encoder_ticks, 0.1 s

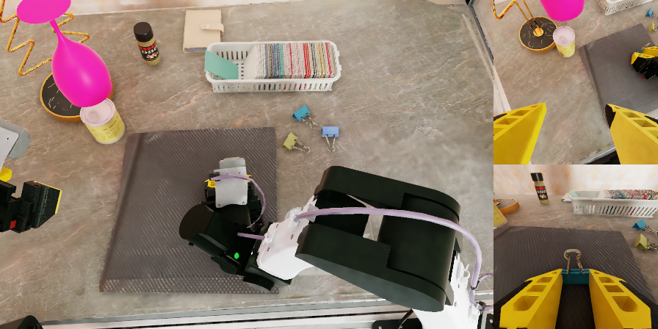R joints 65 121 47 33 53 35, 294 14 16, 92 7 -39, 7 -100 0, 32. L joints 18 55 48 -54 22 34, 235 304 166, 52 -25 -82, -42 -91 1, 79. Camera -21 -11 703, 45 -1 -89, -5 -100 -1
2787,3428,2585,2425,2656,2450,32,2256,2677,2592,1428,2295,2437,79

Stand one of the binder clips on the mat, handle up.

2788,3424,2583,2422,2657,2451,47,2256,2677,2592,1428,2295,2437,80
